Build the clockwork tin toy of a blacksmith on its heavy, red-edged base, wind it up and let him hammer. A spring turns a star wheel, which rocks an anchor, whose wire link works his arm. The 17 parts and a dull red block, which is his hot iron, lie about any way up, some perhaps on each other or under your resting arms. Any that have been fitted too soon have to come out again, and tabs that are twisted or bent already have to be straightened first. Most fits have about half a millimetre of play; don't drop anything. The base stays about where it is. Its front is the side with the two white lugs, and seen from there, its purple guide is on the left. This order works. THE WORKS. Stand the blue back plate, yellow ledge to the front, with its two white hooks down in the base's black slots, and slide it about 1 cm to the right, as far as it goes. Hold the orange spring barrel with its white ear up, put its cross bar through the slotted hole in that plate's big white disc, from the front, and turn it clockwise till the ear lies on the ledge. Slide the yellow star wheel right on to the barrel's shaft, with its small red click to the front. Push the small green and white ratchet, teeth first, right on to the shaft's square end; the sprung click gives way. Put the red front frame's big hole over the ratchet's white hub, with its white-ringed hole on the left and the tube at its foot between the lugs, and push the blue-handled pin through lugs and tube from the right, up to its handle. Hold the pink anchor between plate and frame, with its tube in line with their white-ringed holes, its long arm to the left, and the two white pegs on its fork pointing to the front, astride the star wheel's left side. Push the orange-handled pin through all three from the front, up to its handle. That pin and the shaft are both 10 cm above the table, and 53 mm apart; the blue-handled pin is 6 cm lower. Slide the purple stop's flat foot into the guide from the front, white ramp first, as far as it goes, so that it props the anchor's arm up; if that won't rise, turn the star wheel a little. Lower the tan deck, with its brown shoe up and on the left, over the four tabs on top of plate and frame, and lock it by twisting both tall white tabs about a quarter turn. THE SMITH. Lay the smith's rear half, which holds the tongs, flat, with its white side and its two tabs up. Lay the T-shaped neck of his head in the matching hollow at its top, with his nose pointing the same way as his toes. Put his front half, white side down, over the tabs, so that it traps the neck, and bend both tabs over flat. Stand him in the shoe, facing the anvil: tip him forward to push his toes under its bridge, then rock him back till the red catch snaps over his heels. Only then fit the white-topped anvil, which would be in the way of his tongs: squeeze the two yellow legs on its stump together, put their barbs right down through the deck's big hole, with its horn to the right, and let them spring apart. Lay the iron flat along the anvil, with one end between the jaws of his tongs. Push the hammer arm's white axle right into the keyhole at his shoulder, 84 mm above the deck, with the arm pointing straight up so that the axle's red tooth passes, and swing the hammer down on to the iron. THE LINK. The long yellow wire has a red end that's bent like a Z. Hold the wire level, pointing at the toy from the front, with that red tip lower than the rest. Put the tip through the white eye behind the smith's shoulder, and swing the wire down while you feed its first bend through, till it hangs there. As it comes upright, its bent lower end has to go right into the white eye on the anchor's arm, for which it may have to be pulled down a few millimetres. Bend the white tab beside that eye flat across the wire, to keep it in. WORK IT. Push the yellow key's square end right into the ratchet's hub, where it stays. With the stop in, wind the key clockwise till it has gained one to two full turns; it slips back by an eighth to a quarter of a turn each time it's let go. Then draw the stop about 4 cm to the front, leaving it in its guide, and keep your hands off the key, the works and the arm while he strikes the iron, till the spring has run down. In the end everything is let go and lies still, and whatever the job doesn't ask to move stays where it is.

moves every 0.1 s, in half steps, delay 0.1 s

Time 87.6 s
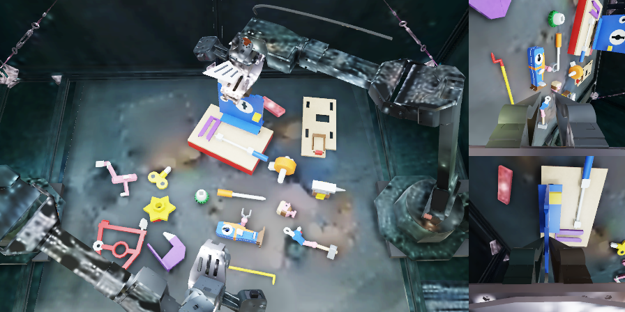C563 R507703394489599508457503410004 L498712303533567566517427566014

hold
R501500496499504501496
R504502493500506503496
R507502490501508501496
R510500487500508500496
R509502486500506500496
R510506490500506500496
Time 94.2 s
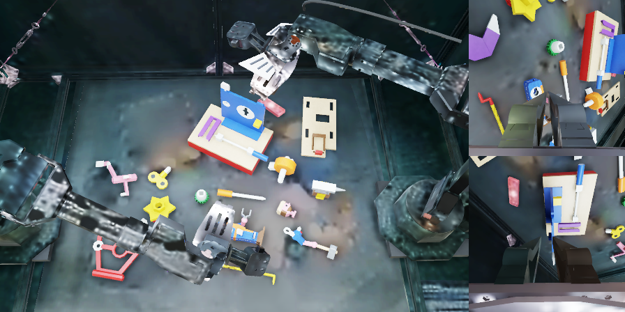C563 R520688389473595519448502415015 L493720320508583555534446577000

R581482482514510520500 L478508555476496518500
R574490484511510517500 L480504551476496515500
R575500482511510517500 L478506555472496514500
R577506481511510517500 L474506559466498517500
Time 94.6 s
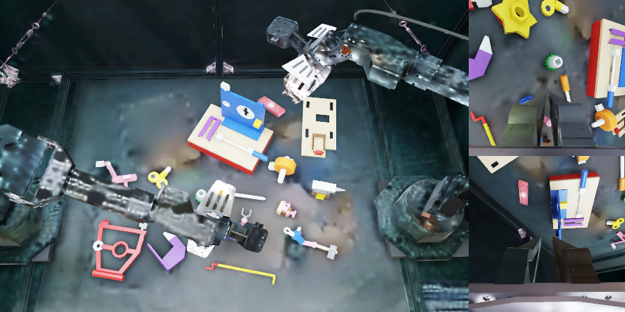C563 R532682386463589527445503417015 L490722328498589545538459583000

R555512488507508513500 L481502544474498511500
R551518486507508510500 L481500544472496508500
R554524483506508511500 L477500545465500507500
R558526482508508511500 L476498555458500502500
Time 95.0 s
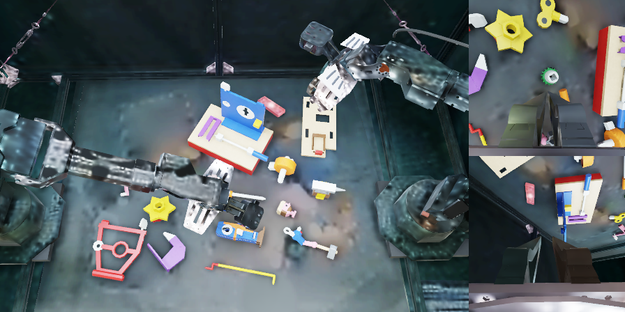C563 R544681382454581536441503419015 L486723337488596527542480588000

R558528485508510511500 L475494563456496498500
R535528490503506506500 L480490559456498493500
R517526497 L483488554456500490500
R506524503 L485482554458498483500
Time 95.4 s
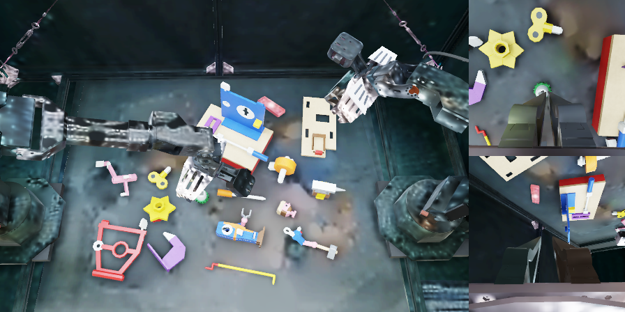C563 R552681379449575543438503421015 L483723346487599505543501590000

R501522504496502496500 L487478552458498480500
R501522504 L490472555462498473500
R501522504496502496500 L491470557465498470500
R501518504 L494464559469496466500
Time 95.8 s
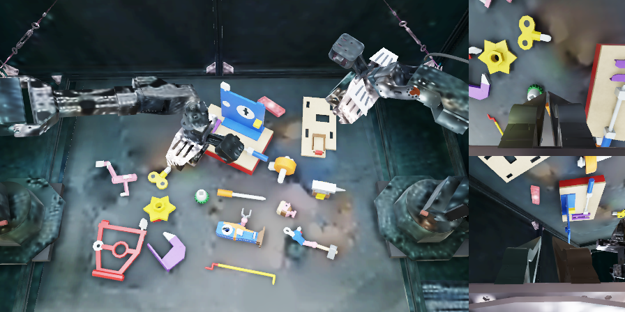C563 R552682379450575542438503422015 L480720357499598478546519587000

R500512503 L495462561472494463500
R500506500 L495458564476494459500
L495456566482492456500
L495454569485492456500
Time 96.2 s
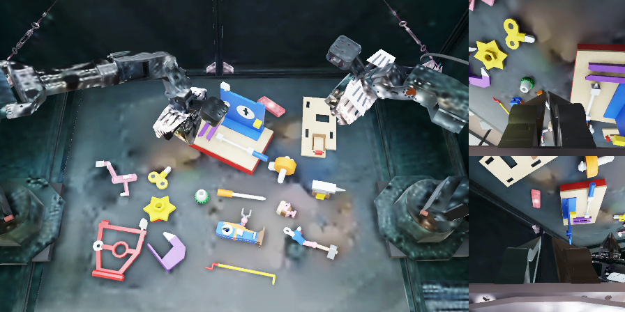C563 R552684379451576542438503422015 L479714369520591464550522584000

L495452572488490456500
L498466547492492469500
L500468551496490470500
L502468557499492465500
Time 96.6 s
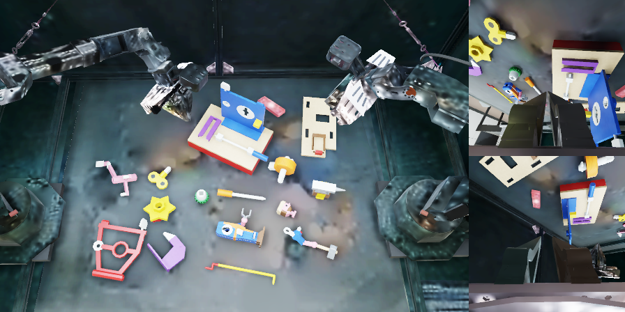C563 R552684379451577542438503422015 L477708380540583461551516585000

L500472551499492470500
L508492559500490475500
L525512560500492477500
L532522561500492477500
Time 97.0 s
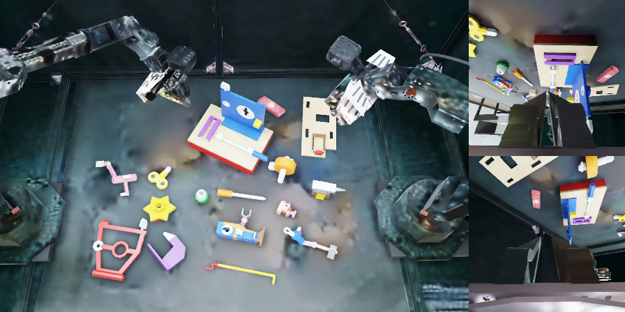C563 R552684379451577542438503422015 L478706389554576463550507586000

L536538557499492484500
L542550548499494490500
L544554536500496494500
L541548527
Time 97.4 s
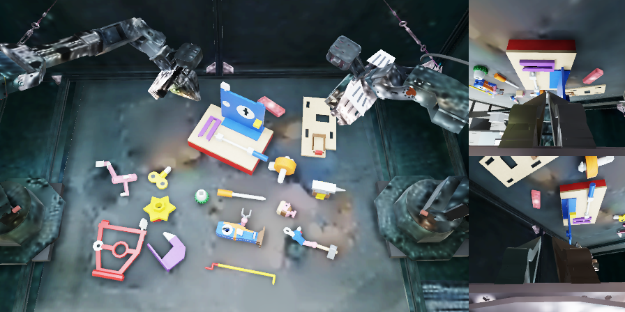C563 R552684379451577542438502422015 L483714397559572465548504588000

L539540517
L537534509
L534526503
L524512502
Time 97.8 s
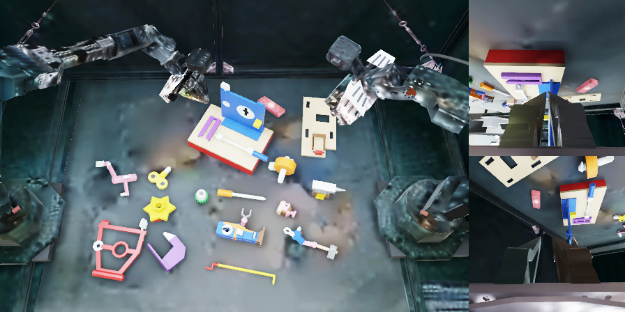C563 R552684379451577542438502422015 L488722400560572465547503588000

L524508499
L524506496
L526506492
L526504492
